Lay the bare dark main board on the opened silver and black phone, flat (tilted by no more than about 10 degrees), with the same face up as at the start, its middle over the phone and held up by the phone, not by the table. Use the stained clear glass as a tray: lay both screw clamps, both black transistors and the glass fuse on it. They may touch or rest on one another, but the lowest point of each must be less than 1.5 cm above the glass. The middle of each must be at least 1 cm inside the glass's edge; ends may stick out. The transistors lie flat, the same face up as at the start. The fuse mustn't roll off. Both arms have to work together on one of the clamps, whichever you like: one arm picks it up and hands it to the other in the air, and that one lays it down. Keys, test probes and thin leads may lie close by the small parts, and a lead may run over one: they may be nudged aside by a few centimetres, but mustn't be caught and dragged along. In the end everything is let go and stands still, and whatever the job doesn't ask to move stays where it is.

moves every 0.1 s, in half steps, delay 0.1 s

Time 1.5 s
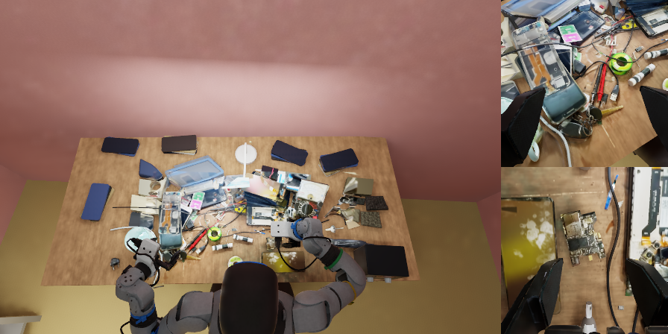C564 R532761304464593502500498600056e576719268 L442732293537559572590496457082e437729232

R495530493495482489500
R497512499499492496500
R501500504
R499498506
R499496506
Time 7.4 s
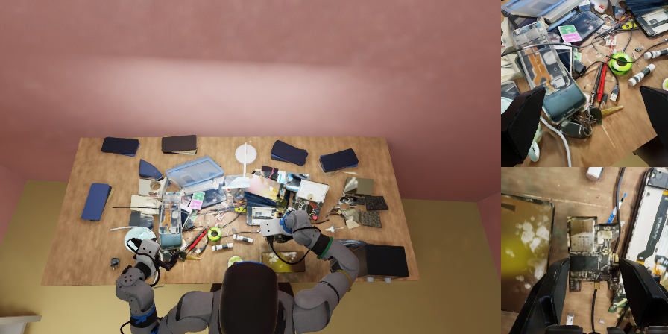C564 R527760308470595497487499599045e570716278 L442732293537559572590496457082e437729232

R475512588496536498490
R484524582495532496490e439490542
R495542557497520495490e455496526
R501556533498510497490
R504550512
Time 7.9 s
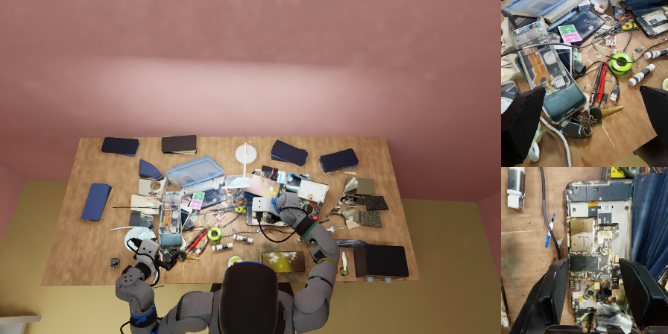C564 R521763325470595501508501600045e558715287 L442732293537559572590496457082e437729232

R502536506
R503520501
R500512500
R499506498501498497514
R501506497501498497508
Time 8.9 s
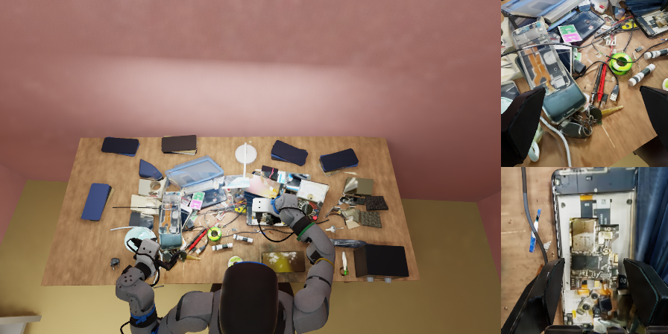C564 R522769326470595501509501600053e556717287 L442732293537559572590496457082e437729232

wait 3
R498478497
R495458496
R474448477498502501474
R450450459499506506474
R429466440500510510486
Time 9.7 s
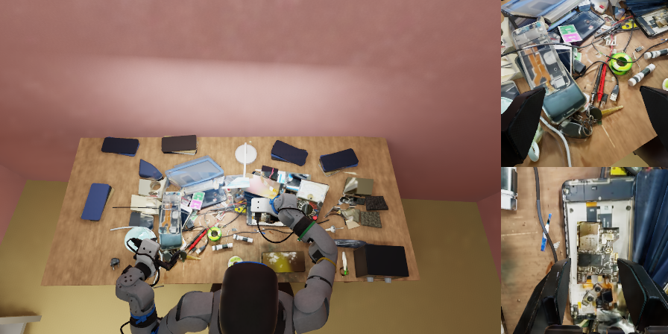C564 R519763324471596502508501600035e557716287 L442732293537559572590496457082e437729232

R422480433501514512500
R422492430501516512500
R428494435501516509500
R450508456503514505500
R471520476505512504500
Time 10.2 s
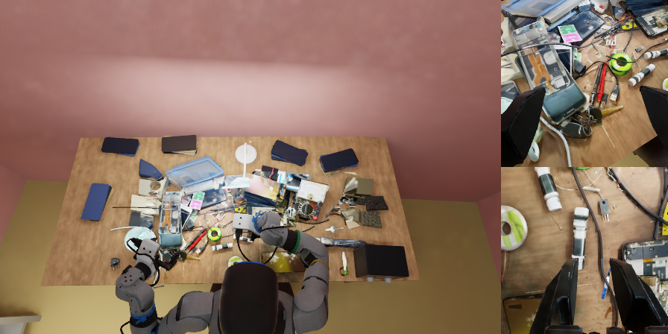C564 R502761308464593503516503599028e552722285 L442732293537559572590496457082e437729232

R491518494503508501500
R497506499
hold
hold
R496516501503504501500
R494532499
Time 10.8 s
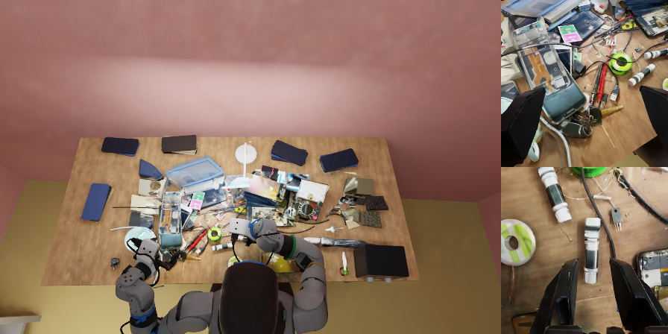C564 R500764306463593506520502598028e549726283 L442732293537559572590496457082e437729232

R496542501
R498540501
R498532501
R498524501
R498514501
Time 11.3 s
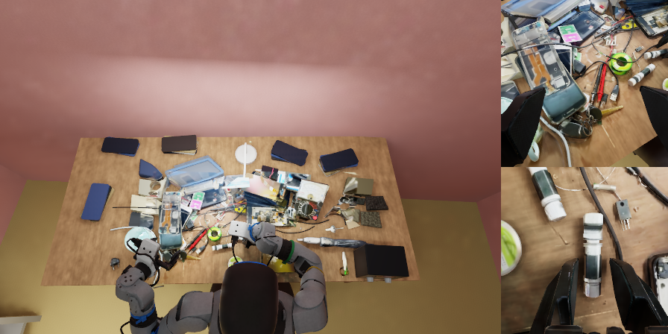C564 R500772306463593507522501598028e549730279 L442732293537559572590496457082e437729232

R499508498
R496502498
R498502497
R498502497499500498473
R498502497500500500473
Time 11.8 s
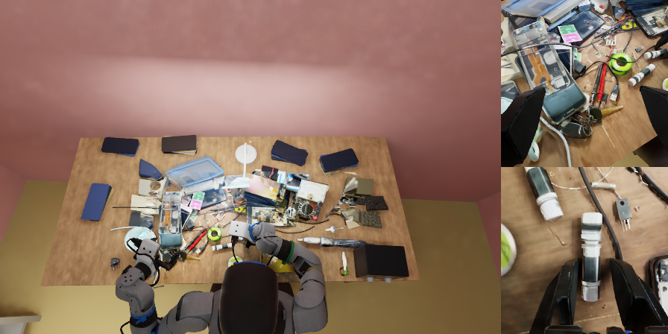C564 R500772306463593507521501598022e548730279 L442732293537559572590496457082e437729232

R499502498499502498485
R499502498500500500485
R501502497498500501485
R502480499
R501458497
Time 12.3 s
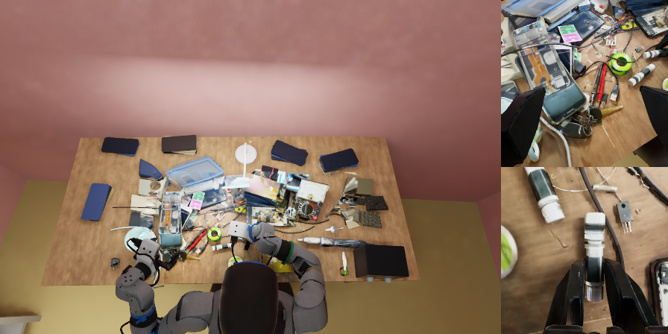C564 R499772306463593507522501598016e548730279 L442732293537559572590496457082e437729232

R499438498
R494430499
R497452499
R498476497
R499492498
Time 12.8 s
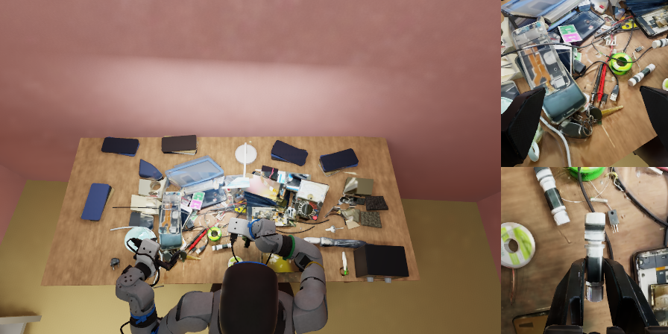C564 R500762306464593507521501598016e548725284 L442732293537559572590496457082e437729232

R497494502
R497494502
R497494502
R498494501
R498496501
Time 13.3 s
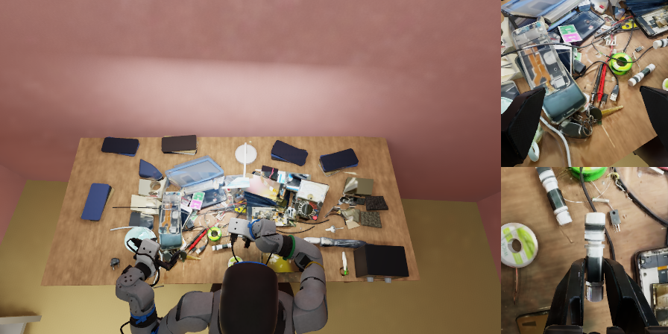C564 R500762305463593507522502598016e549725284 L442732293537559572590496457082e437729232

hold
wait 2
R515498487500496500490
R531498471500492500490
R558498443500486500490
R570498422500480500490
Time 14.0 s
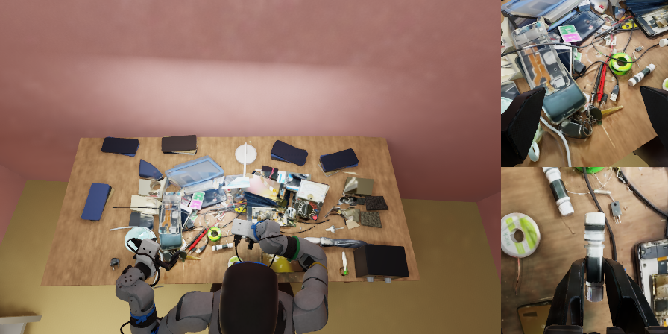C564 R504761303463592507520501598016e553725282 L442732293537559572590496457082e437729232

R579496411500476500490
R577492408499472503490
R568504419499474503490
R555514432501478504490
R530536455501486504490
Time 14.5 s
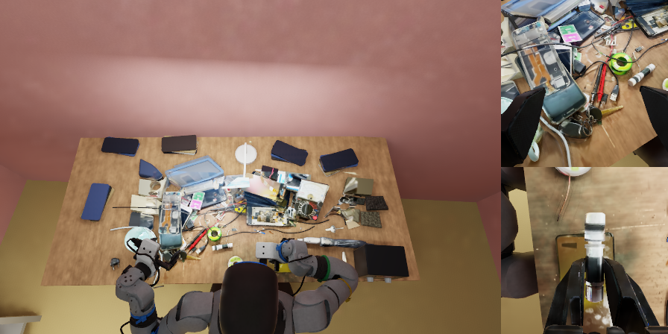C564 R523762285463593499505503600016e573723268 L442732293537559572590496457082e437729232

R516550477503492505490
R504548495
R507542495
R502524496
R503514493
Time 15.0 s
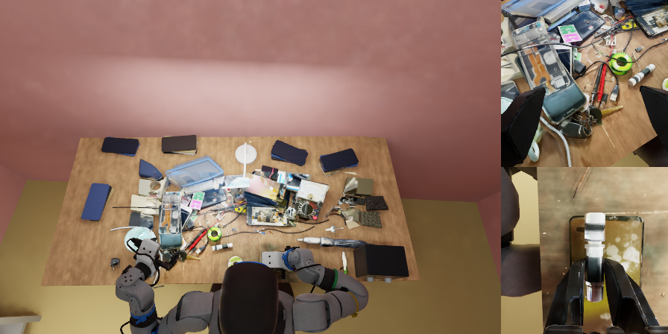C564 R526770282460592499501501600016e578724258 L442732293537559572590496457082e437729232

R503508491496500498514
R503508491496500498509
R503508491496500498506
R503508491
R503506493
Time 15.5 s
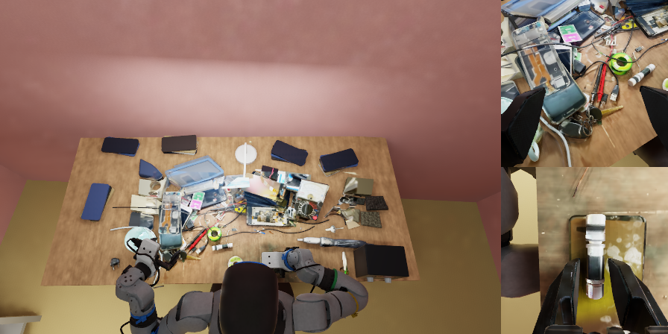C564 R526770282461592499500501600025e578724258 L442732293537559572590496457082e437729232

R503504493
R502502496
hold
hold
hold
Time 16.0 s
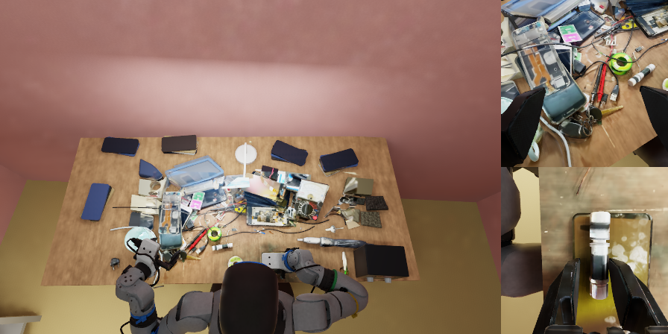C564 R526771281461592498500502600025e577724258 L442732293537559572590496457082e437729232

R498476501
R495454503
R476438521501500502493
R459436536500502500493
R438460555
R427488560494504499500
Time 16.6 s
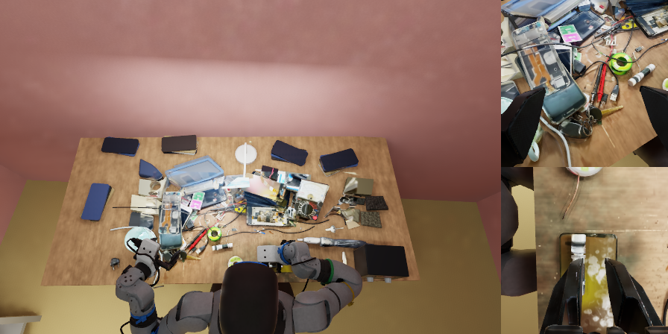C564 R520760287461592501499498600019e573723268 L442732293537559572590496457082e437729232

R426508568492506496500
R426508576495506496500
R425508581497506495500
R423506582498504497500
R425512578
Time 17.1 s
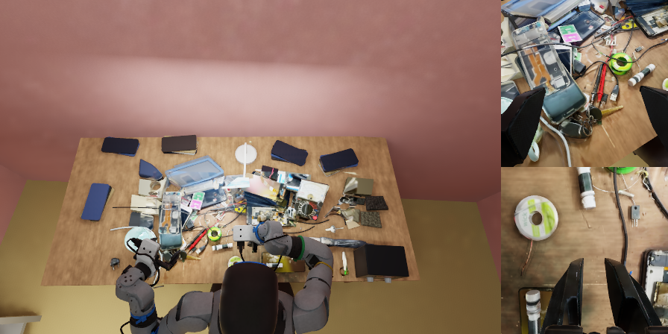C564 R501760302462592499501501600019e554722284 L442732293537559572590496457082e437729232

R430518575
R454532553500504500500
R477540538
R490524521
R492504513
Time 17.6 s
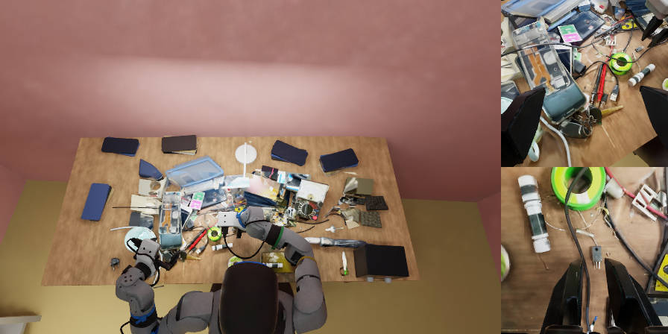C564 R491767313463593498502503600019e540721288 L442732293537559572590496457082e437729232

R494494509
R493492505
R495492506
R493492505
R493492505
R495492503
R497494502
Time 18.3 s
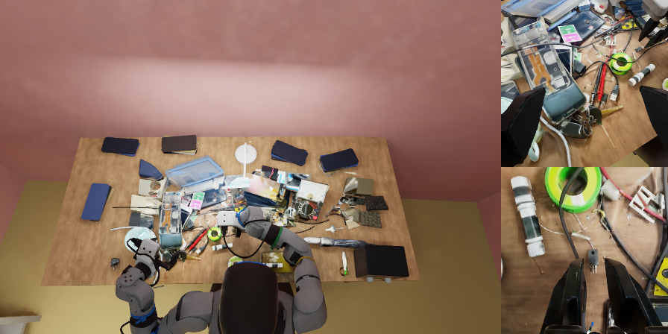C564 R490767314463593499503502600019e539721287 L442732293537559572590496457082e437729232

hold
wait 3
R500506500500492500500
R499512498500482500500
R500512500499484498500
R503516498499492498500
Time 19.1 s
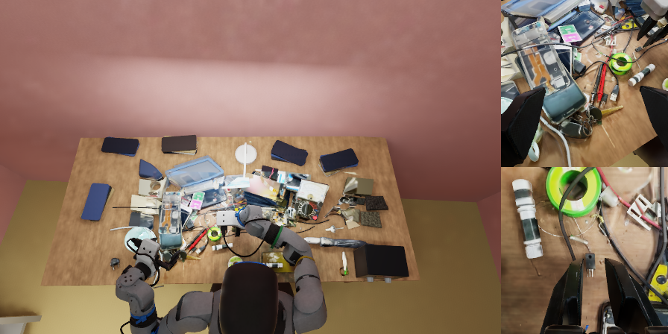C564 R489767315461592498497501600019e539721288 L442732293537559572590496457082e437729232

R503520498
R501516494
R505518497
R505520497
R503518498
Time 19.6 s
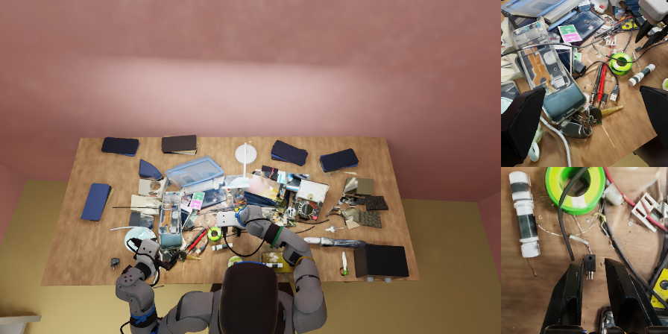C564 R489769315461592498495501600019e539721287 L442732293537559572590496457082e437729232

R502516496
R502514496
R504514495
R504514495
R504514495
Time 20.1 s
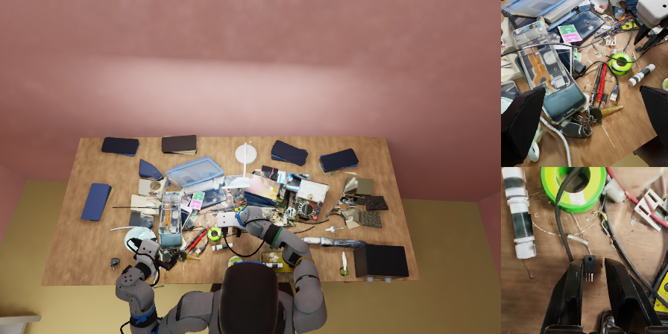C564 R489771315461592498495501600019e538722287 L442732293537559572590496457082e437729232

R503514498
R502514496
R504514495
R504514495
R502514496
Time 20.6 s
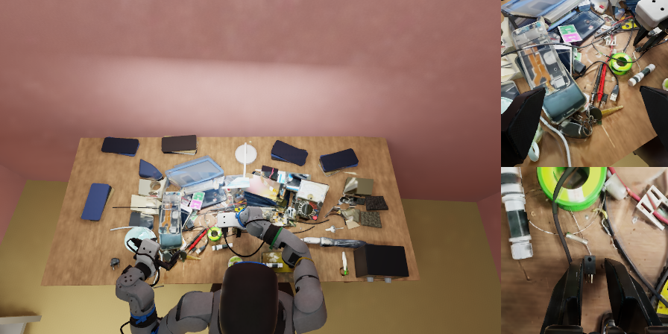C564 R489772315461592498495500600019e538722287 L442732293537559572590496457082e437729232

R504512495498498497482
R507512495498500497482
R500500500500500500493
R500500500500500500493
R502502499500500500493
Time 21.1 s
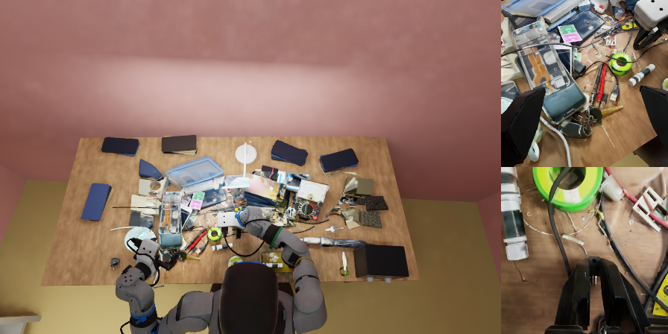C564 R489772316461592499495499600009e538722287 L442732293537559572590496457082e437729232

R499502498
R501482497
R502466499
R499448496
R498444494
R498464494
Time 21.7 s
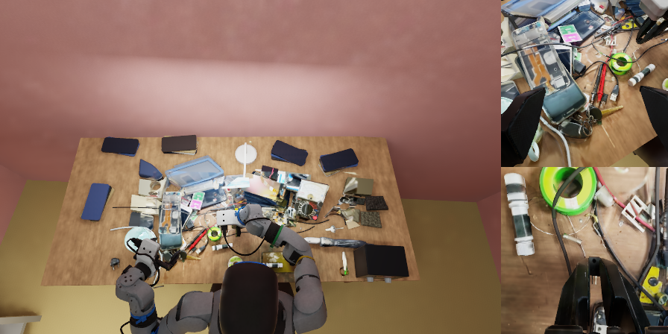C564 R489766316462592500494497600009e539720288 L442732293537559572590496457082e437729232

R498486494
R501500494
R499500496
hold
hold
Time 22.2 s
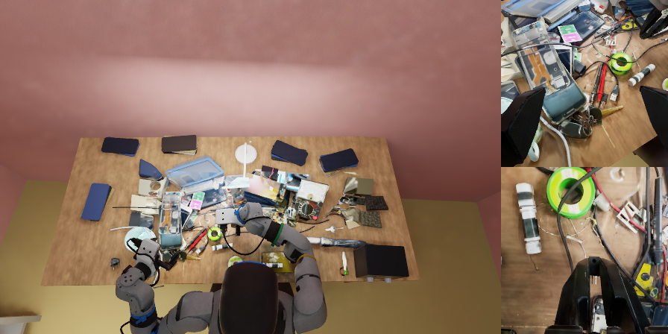C564 R489763316462592500494498600009e539718289 L442732293537559572590496457082e437729232

hold
hold
hold
hold
R518490490 L513510501499510503460
R535482481 L527522503496520505460
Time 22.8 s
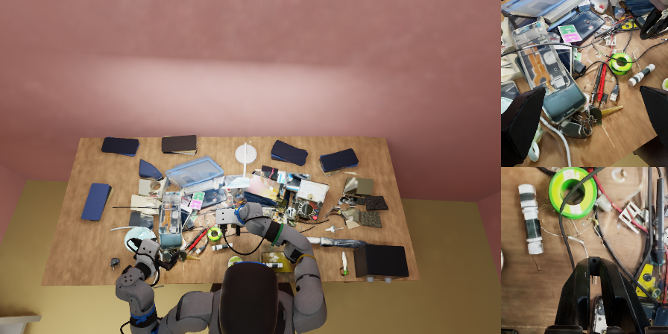C564 R490762316462592499495499600009e543719288 L442733293538559572590496456068e437729232

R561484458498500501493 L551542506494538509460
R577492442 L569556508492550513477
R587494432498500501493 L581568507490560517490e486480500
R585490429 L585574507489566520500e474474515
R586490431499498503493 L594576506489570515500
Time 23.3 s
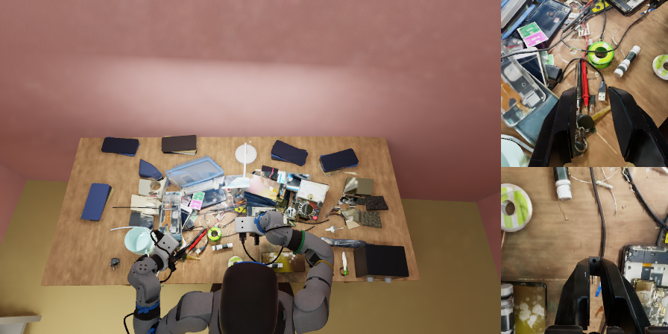C564 R507761306463593499498500600009e558720283 L454743295552566554571501430026e436729234

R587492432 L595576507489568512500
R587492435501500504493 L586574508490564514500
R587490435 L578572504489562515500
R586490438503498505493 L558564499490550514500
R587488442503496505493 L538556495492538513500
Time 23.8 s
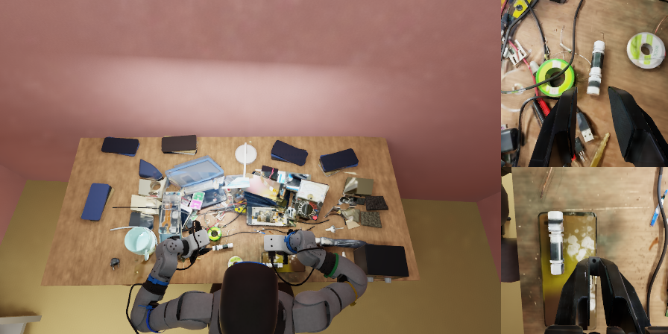C564 R530761291463593497501504600009e578718265 L472757297563575519529500404026e432726246

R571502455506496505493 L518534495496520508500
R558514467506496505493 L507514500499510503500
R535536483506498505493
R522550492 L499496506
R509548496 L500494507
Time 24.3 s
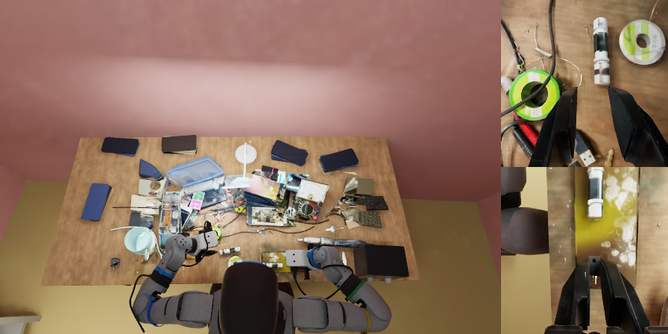C564 R544765282460592498501502600009e585711246 L476764296562578509518497402026e432727251

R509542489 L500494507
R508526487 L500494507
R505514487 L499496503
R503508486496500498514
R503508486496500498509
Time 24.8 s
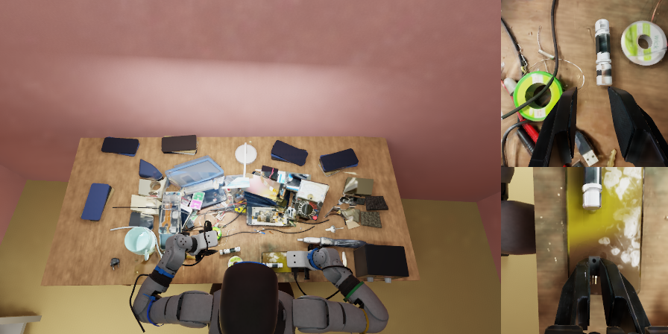C564 R545770283460592500501500600011e585714245 L476763297562578510517498402026e432727251

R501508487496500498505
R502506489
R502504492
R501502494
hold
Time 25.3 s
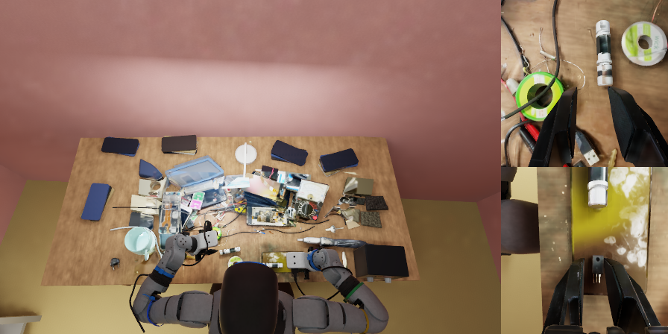C564 R545771281460592499501502600017e585714245 L476763297562578510517499401026e433727251

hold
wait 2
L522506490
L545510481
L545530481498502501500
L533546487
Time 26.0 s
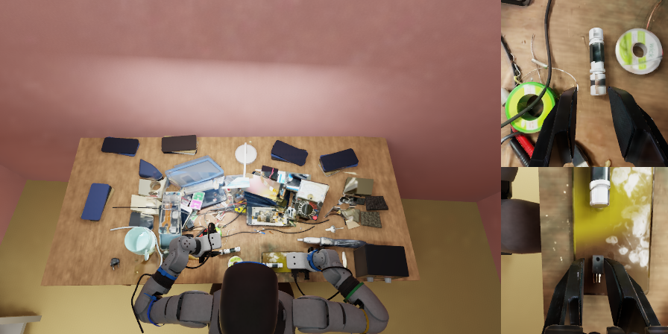C564 R545771281461592498501502600017e585714245 L480764295562578509517499401026e433728251

L515548494
L508540497
L503524498
L504512495
L505506494
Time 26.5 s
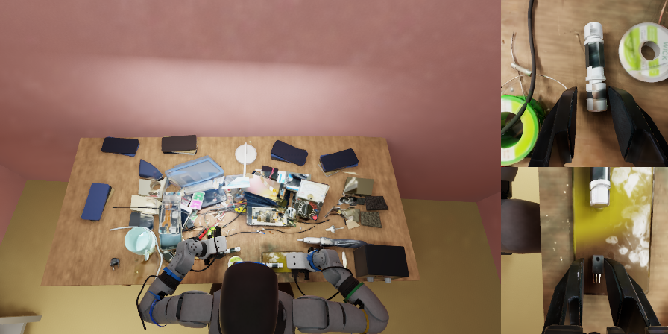C564 R545771281461592498501502600017e585714245 L482771294561578510516500401026e435731251

L505504494
L505504494498500497473
L505504494498500497473
L504502495499500498485
L502502496497500499485
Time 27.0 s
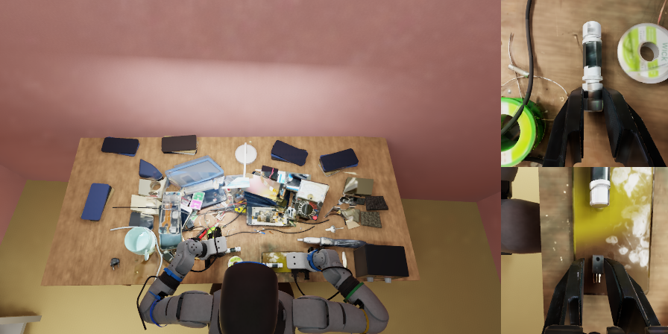C564 R545771281461592498501502600017e585714245 L483772294562578509516500401015e435731250

L501502497497500499485
L501482497
L501460497
L500438500
L502426506
L503448508
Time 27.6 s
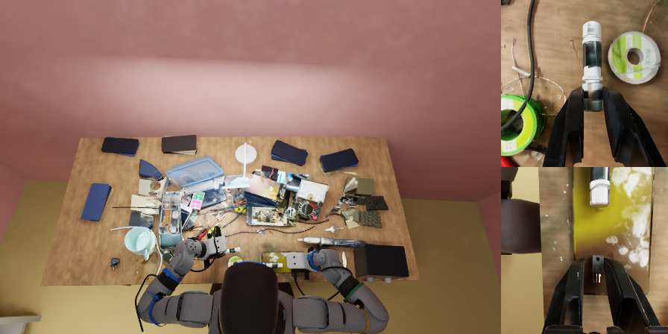C564 R545771281461592498501502600017e585714245 L482766293561578508516497401015e435730251

L502472506
L500488507
L500490507
L500490507
L500490507
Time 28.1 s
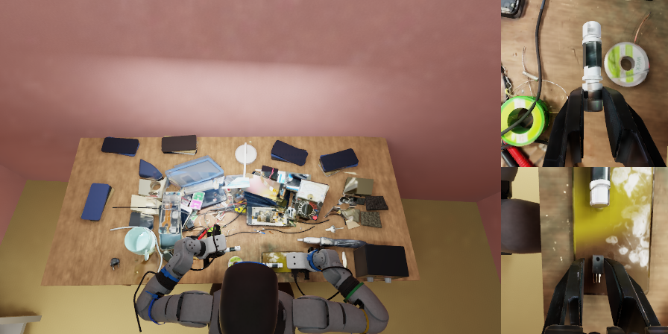C564 R545771281461592498501502600017e585714245 L483762293562578508517497401015e434729252

L500492507
L499496503
hold
hold
hold
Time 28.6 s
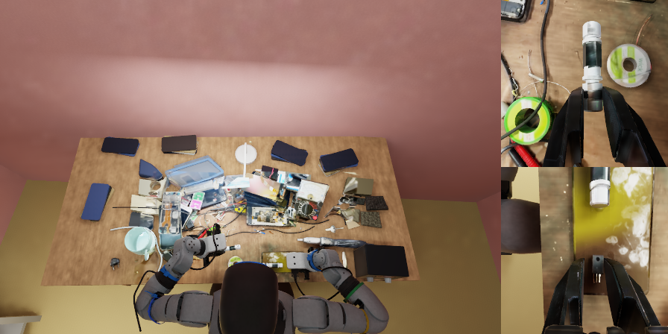C564 R545771281461592498501502600017e585713245 L483761294562578509516499401015e434729254

hold
R500478500 L523492498500506500490
R500456500 L548486496500512500490
R478432510500500507517 L582478489500520500490
R455424519501502516517 L600478482496524501490
R425438532500504529510 L582484482495522503490
R405458539499506537500 L555496481495514506490
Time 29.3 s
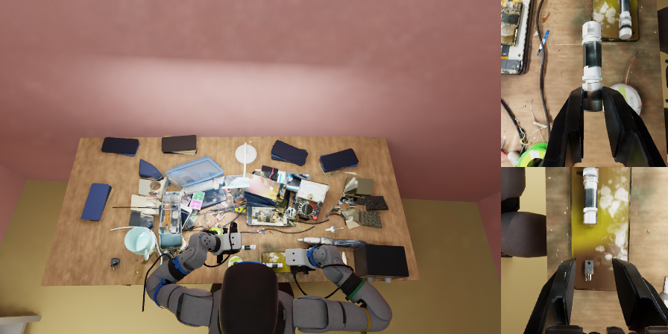C564 R541760284457590500500501600033e585711247 L497755294564577502502501400015e439730266

R401472539496506539500 L525504487496506505490
R412482531493506536500 L511504495
R437488524494504526500 L501502502
R456492518497504517500 L503500505
R478496510498502508500 L503500505
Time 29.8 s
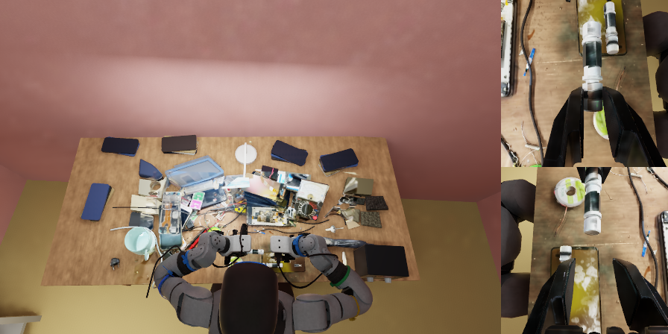C564 R522754291435576501503502600033e580721256 L502755291562578496497497400015e443731272

R489498505 L502500506
R495498503 L501500504
R494496502
R494496502
R494496502
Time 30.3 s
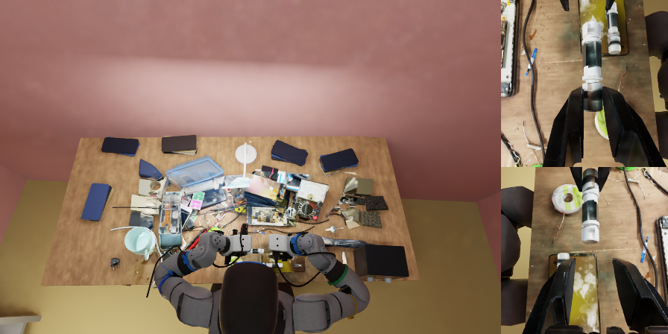C564 R520754292433574501504503600033e579723258 L502755291562578497498498400015e443731272

R497496502
hold
hold
hold
R482502498
R463506496
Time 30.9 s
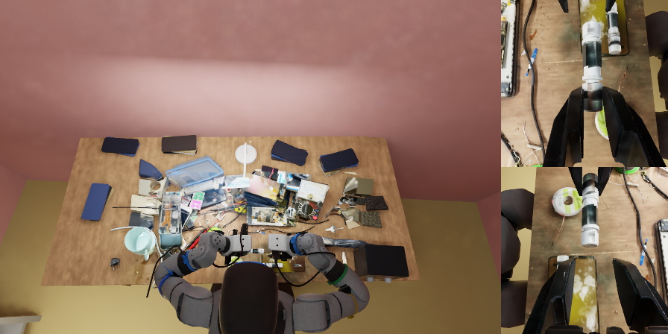C564 R520754292433574501503502600033e578723258 L502755291562578497498498400015e443731272

R457510494
R461512493
R479510495
R492506496
R502504499501502497467
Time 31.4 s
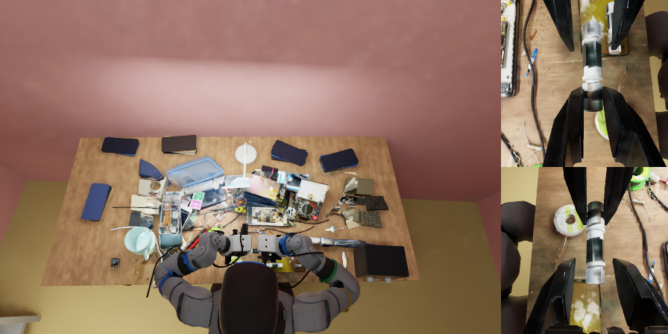C564 R512755291432573500503503600033e574726262 L502755291562578497498499400015e443731272

R502502499502500499467
R500502500502500499481
R500500500502500499486
R501502497500500500486
R501502497500500500486
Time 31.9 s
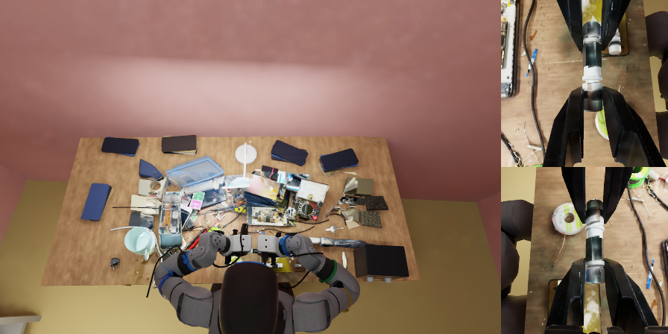C564 R512755291433574501504502600015e574726262 L502755291562578497498499400015e443731272

hold
hold
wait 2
L500498500500500500519
L500500500500500500519
L500500500500500500515
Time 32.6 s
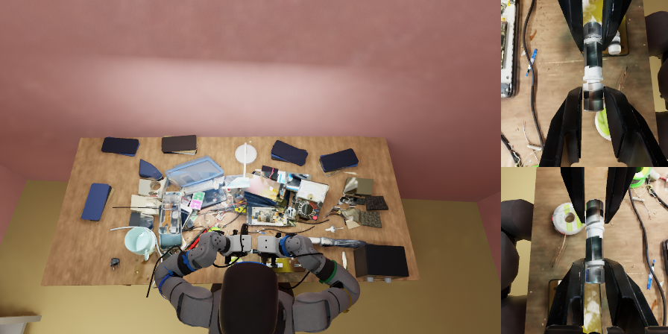C564 R512755291433574501504502600015e574727262 L502755292562578497498499400024e443731272

hold
hold
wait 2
L476492500
L454484500
R524500500 L423488502497486502483
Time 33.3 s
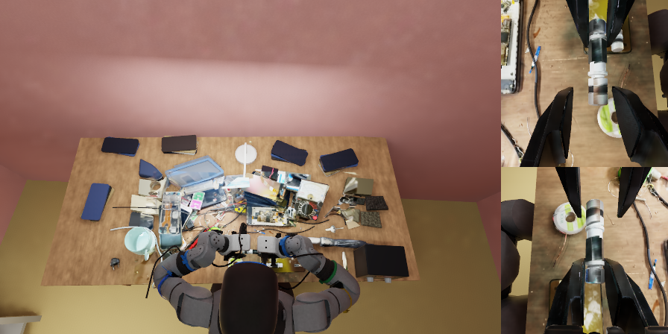C564 R512755291433574501504503600015e575726261 L500754292562579499499500400033e442730270

R548504499500498500490 L407496503495474506483
R583508496 L392506509496458512491
R603506497502496503490 L388512514496448515500
R620506497502494503490 L383516518495442518500
R622502501506494505490 L378518521496438519500
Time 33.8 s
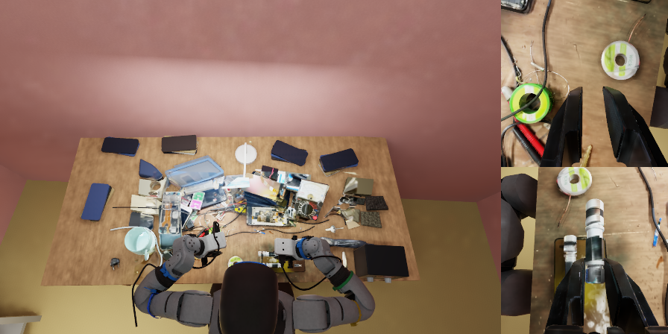C564 R528758289434575499503504600015e581721252 L478756293554584510526495403017e432726256

R613512502505494504490 L380528520496438522500
R603522502505496504490 L384534519496440522500
R570542503 L419542513495452518500
R546562500 L449548506495462513500
R523556498 L474534498497480509500
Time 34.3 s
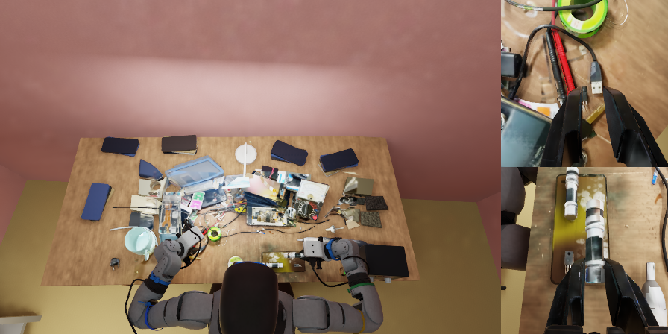C564 R549765289432573499500501600015e583718245 L457764297534590526565498424017e431725247

R515544494 L487520495496490505500
R508524494e500498507 L492506496
R505512497e503492505 L494506492
R502504496498502501514 L494504495
R499500498499502503509 L494504495
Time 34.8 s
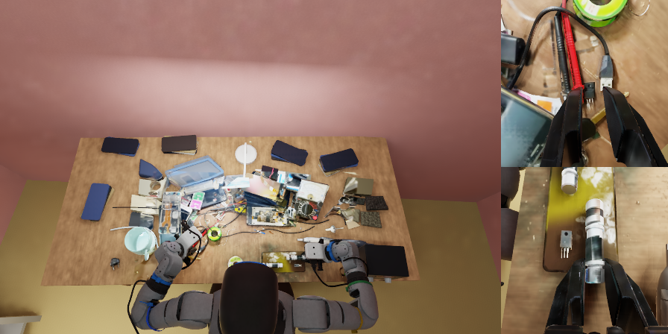C564 R551771288433574498499502600016e582720247 L456766297531591527568499426017e432726247

R502498499498502501506 L495504496
L495502496
hold
hold
hold
